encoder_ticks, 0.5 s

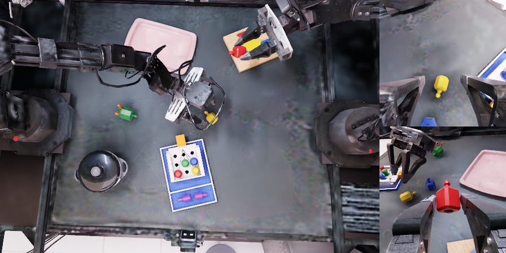R joints -62 15 37 86 76 -132, 199 -122 126, -37 90 -24, 93 35 -14, 31. L joints 17 17 22 107 -32 -78, 35 -42 87, -32 -68 -65, -89 45 -3, 54. Camera -104 4 708, 15 1 -99, 4 -100 0
1338,2216,2465,3025,2916,541,31,2236,2242,2300,3268,1688,1163,54

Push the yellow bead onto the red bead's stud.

1338,2216,2465,3025,2916,541,21,2285,2328,2184,3400,1528,1169,53
